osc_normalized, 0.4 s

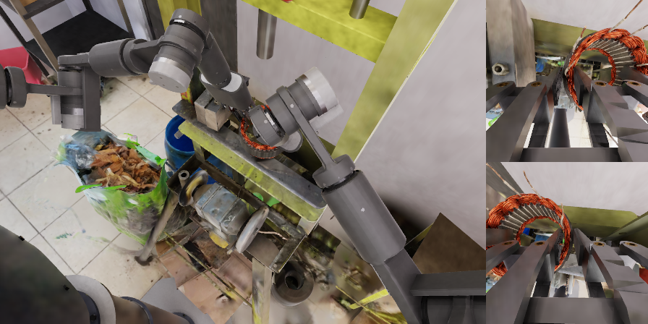R 575 -75 1065, 55 15 -82, 15 -99 -8, 17. L 560 38 1069, 36 -4 -93, 13 -99 9, 18. Camera 181 -251 1654, 41 31 -86, 62 -79 0

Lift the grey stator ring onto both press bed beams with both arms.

[0.059, -0.012, -0.028, 0.004, -0.001, 0.001, 1.00, 0.059, -0.007, -0.032, 0.000, 0.000, 0.000, 1.00]
